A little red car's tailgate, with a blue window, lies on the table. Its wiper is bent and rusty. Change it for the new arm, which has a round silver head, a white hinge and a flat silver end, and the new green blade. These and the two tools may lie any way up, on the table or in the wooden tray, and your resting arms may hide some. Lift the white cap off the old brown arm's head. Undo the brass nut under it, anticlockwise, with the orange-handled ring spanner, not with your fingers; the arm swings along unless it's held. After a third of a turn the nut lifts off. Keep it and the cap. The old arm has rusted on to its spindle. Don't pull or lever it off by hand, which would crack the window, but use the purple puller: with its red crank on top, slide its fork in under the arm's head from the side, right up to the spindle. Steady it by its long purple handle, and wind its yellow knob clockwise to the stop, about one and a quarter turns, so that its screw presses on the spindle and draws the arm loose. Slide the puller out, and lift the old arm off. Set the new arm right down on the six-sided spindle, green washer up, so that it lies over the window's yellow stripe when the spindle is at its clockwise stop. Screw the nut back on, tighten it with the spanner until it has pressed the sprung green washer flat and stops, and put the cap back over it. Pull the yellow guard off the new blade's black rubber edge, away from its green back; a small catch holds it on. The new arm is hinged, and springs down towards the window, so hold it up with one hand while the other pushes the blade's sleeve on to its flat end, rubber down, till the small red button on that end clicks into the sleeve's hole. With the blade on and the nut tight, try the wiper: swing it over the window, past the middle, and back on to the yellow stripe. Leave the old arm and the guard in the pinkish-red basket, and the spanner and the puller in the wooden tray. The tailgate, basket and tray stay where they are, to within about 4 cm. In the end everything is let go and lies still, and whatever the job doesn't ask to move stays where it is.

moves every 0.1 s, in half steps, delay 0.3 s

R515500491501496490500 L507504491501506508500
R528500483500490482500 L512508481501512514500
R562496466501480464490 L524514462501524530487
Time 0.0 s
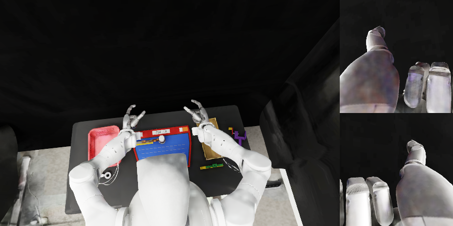C565 R522771386415501552457442431096e591725285 L448779384573508567439550561097e399729276

R587496450503472448490 L537518447502536544488
R606494448502470440489 L538520441503540549488
R606492442502468438493 L540520440503540549492
R606490442504468438490 L542520440503540551488
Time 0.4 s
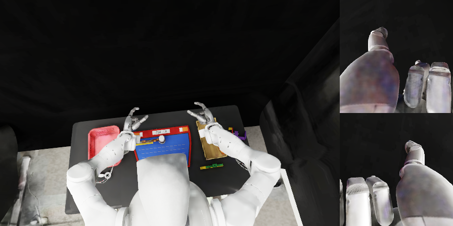C565 R527771381411514544456449426091e597720283 L452781379579518559440542568089e397726276

R606492444504468438494 L542518440503542551492
R606492444502468440491 L542518440503542551492
R604494442502468440493 L544518440503542551495
R604494442504468438494 L544518442503540549500
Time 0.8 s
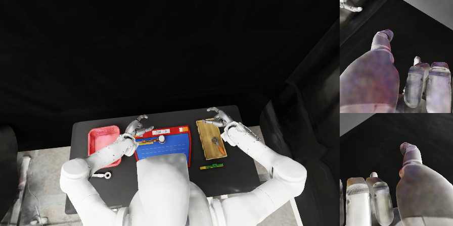C565 R549770368419554522457471414075e610703273 L461787365581548534453519586070e394716278

R602492444504468438500 L544518444504538547500
R598492443502470440500 L532512461503528532500e524468522
R594494445501470444500 L518504478502518520500e513484511
R568496462502478462500 L507504489499508510500
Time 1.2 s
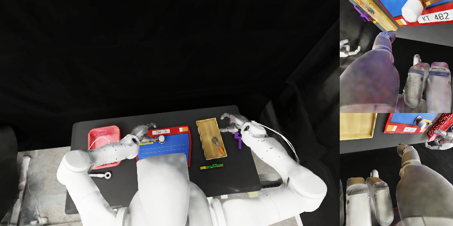C565 R571770355450586506472491404063e617694260 L470791352564576512478504597061e397704285

R541498476500488476500
R517500488501494488500
R504498496
R500500500
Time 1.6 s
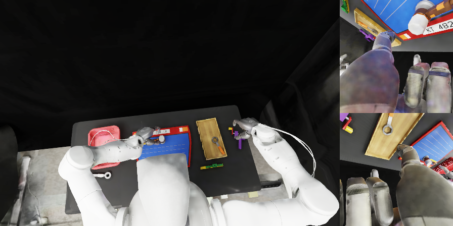C565 R591769344488599500492500400061e620691249 L475793346550586504492500600061e401699288

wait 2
L502510502
L503520506500496500500
L511540509500494500500
L515558513498492502500
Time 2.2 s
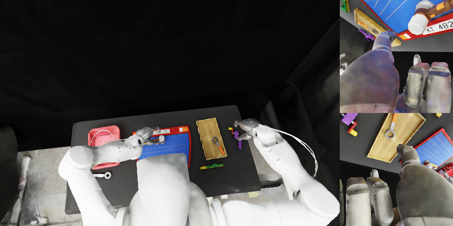C565 R592769343491600501494500400061e620691247 L475794346550586504492500600061e402700288

L515558508
L514552503
L512534501
L508520499
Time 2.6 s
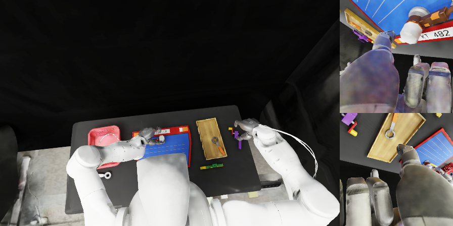C565 R592769343491600501494500400061e620691247 L477801348550587505488501599061e406705290

L504508500500500500460
L502502500500500500460
L500500500500500500469
L498500502502498500470
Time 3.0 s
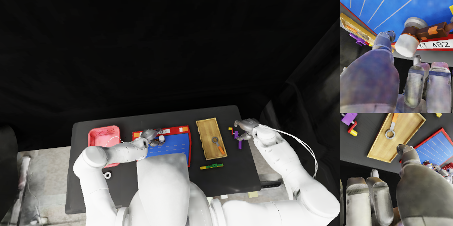C565 R592769343491600501494500400061e620691247 L479810348549587505488501599047e410712291

L500498502502498500470
L500498502500500500470
hold
hold
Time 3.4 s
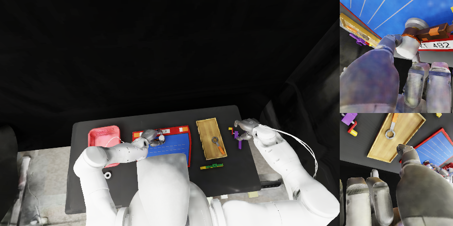C565 R592769343491600501494500400061e620691247 L479810348549587505487501599033e410712291

hold
L500494500
L500488500
L498476498
L498464496
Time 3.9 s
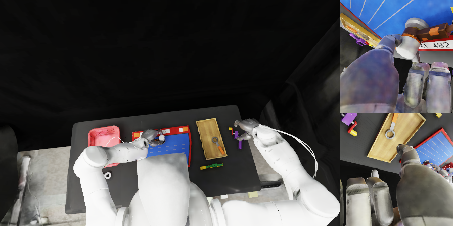C565 R592769343491600501494500400061e620691247 L479809348549587505488501599033e410711291

L497466466500516500490
L496474435498530500490
L493496407498542500490
L493512387498550500490
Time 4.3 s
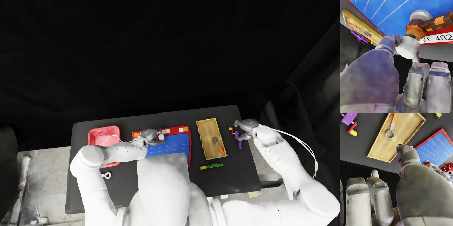C565 R592769343491600501494500400061e620691247 L479805348550587506487501599033e408708291

L493538391496546502490
L493556405498542502490
L498560436498528500490
L501556468498512500490
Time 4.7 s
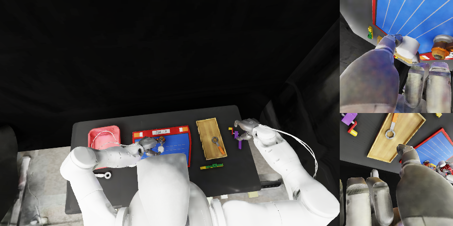C565 R592769343491600501494500400061e620691247 L478803328549587489518502598033e402703288

L502538484
L501520492
L500508496
L502502496
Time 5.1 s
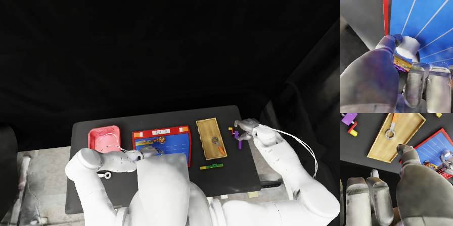C565 R592769343491600501494500400061e620691247 L477816315545587479538503593033e404710288

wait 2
R494514501500502504500 L500500498500502500524
R485530505499504506500 L500500498500502500524
R469562509501508510500 L500500498500500500520
R455588512502512516500
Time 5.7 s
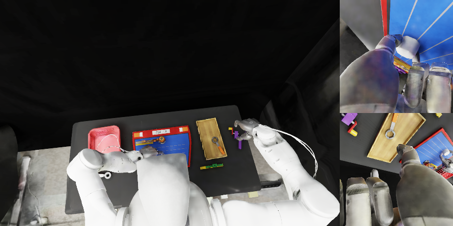C565 R592769343491600501494500400061e620691248 L477817314545587479538503592033e405711288

R449600511502512518500
R447606511502512518500
R447602511502512518500 L498490502
R447600511502512518500 L496480502
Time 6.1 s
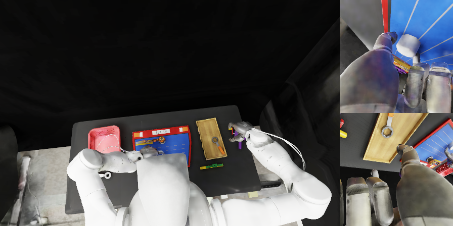C565 R585784345481598504486501401061e618695256 L477817314545587478538503592051e405711288

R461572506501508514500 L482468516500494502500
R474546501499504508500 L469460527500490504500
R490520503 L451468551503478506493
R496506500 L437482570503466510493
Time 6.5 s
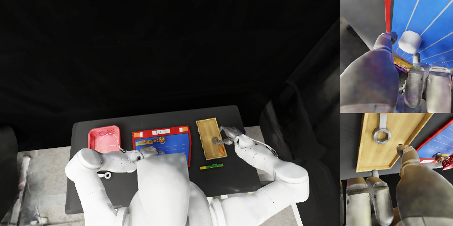C565 R575804348469595508477501403061e612704269 L476814315545587479538503592051e403709288

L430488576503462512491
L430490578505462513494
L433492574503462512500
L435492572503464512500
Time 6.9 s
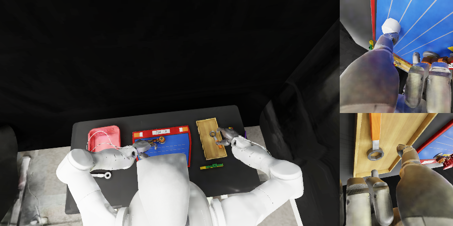C565 R572809348467594508476500403061e610707272 L465809326542590488519504598045e399703286

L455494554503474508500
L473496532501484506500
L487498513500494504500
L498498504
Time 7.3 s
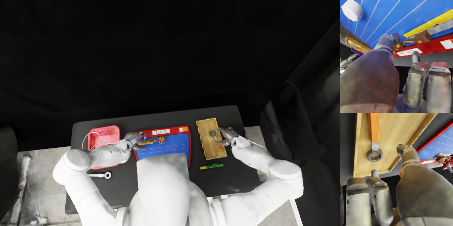C565 R572809348467594508476500403061e610707272 L452807342536593501493502600040e397700285

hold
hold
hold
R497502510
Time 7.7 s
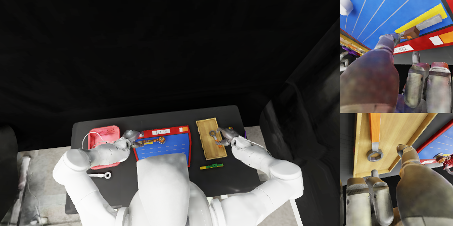C565 R572809348467594508476500403061e610707272 L449807345533594503488501599040e397700285

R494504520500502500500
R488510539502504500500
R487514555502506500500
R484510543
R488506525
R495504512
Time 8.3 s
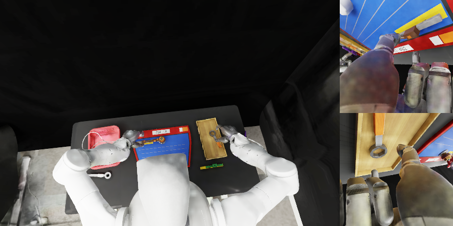C565 R571810355467594510473501404061e607709275 L449807345533594503488501599040e397700285

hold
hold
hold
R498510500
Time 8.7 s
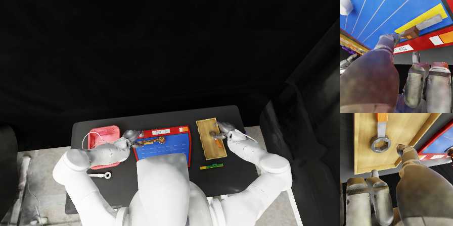C565 R570811360467594511472501404061e604712279 L449807345533594503488501599040e397700285

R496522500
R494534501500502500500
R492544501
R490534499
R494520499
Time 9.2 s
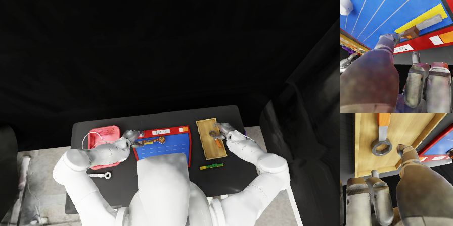C565 R569813360467594511472501404061e603713280 L449807345533594503488501599040e397700285

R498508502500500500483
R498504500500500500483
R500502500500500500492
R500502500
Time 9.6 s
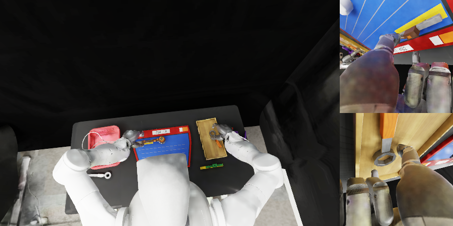C565 R568820360467594511471501404061e599718282 L449807345533594503488501599040e397700285

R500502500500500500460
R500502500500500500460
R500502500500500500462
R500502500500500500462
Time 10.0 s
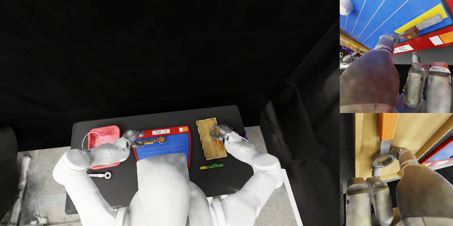C565 R568821360467594511472501404042e598719282 L449807345533594503488501599040e397700285

R500502500500500500462
hold
R500492498
R500482498
R488464501
R474452497500498500490
R440452494502494500490
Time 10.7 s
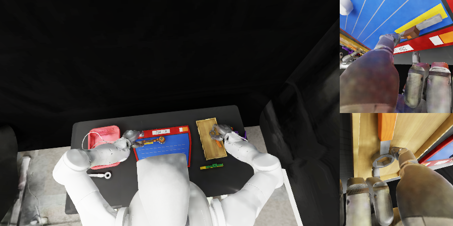C565 R568820360467594511472501404041e599718282 L449807345533594503488501599040e397700285

R413458490502494500490
R397466488500492502490
R391472487500492502490
R385474487500492500490
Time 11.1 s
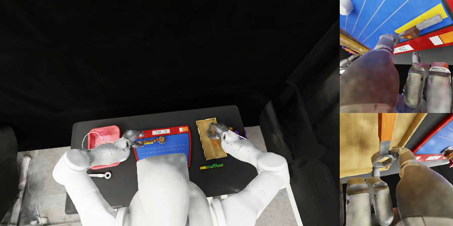C565 R558811359467594510474501403041e602712281 L449807345533594503488501599040e397700285

R383478487500490500490
R383482487500490502490
R383486485500490502490
R383490485500490500490
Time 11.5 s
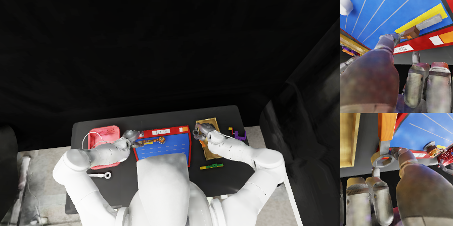C565 R537805356466594508479501402041e599711285 L449807345533594503488501599040e397700285

R379492484500490500490
R379496484500490502490
R379500484500492502490
R397510484500492502490
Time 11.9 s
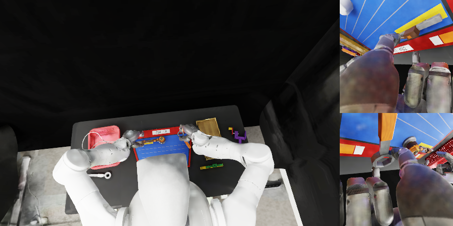C565 R509802352465593505487500401041e587714294 L449807345533594503488501599040e397700285

R415518486500492502490
R452518493
R480514496e475500510
R494508499e487494507
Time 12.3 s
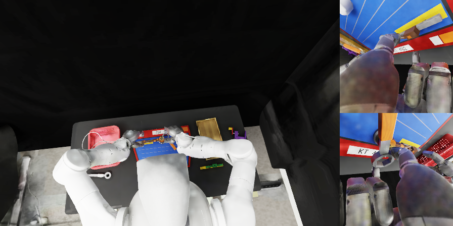C565 R486803349463593503493500400041e574718299 L449807345533594503488501599040e397700285

R496500502
hold
hold
hold
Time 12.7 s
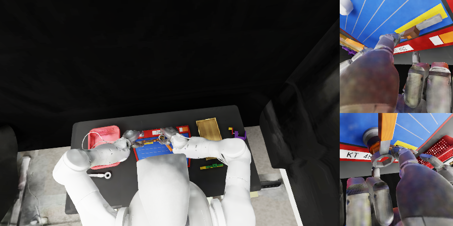C565 R482806348463593502494500400041e568719301 L449807345533594503488501599040e397700285

hold
R500502500
R498504498500500498490
R498506498
R500506500
R500506500
R500508500e491492505
R500508498e489490507
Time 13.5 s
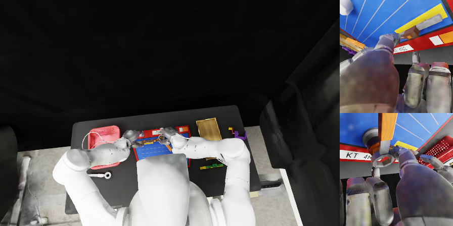C565 R481807348464593502494500400041e567719301 L449807345533594503488501599040e397700285

R500504502
R500504500
R500506500
R500508500
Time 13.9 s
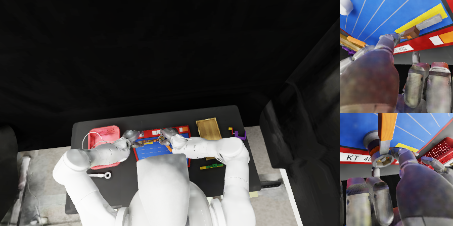C565 R481808348464593502494500400041e566719302 L449807345533594503488501599040e397700285

R500508500
R500506500
R500504500e491492505
Re491490505
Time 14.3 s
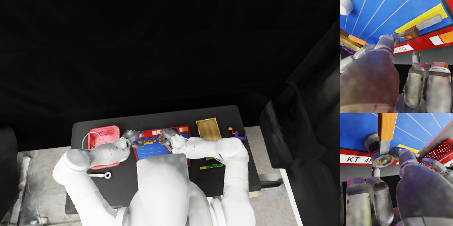C565 R481809348464593502494500400041e565719302 L449807345533594503488501599040e397700285

hold
hold
hold
hold
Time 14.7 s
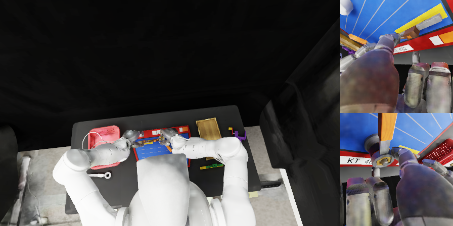C565 R481810348464593502494500400041e564719302 L449807345533594503488501599040e397700285

hold
R500500500500498500522 L502510500
R500500500500498500522 L504520500
R502502500500500500519 L506532499500498498500
L508540499
L506532497
Re491488507 L504520498
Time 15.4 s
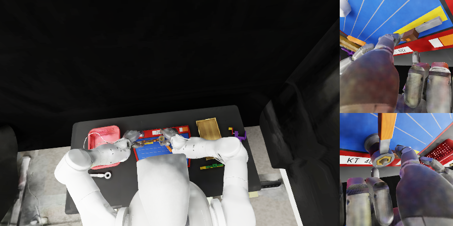C565 R481810348464593502494500400055e564718302 L449809345533594503488501599040e398702285

R502490500e495480510 L502510500500500500477
R500476502 L502504498498500500477
R519468488501500494500 L500500500500500500494
R533456475501500490500
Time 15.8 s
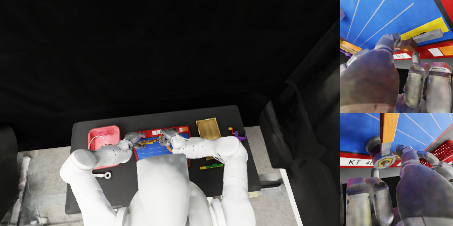C565 R481810348464593502494500400057e564717303 L450815345534594503487501599032e400707286

R541480466501502488500
R548512456499502486500
R534534465499500490500e487484507
R520544484501500494500e471496509
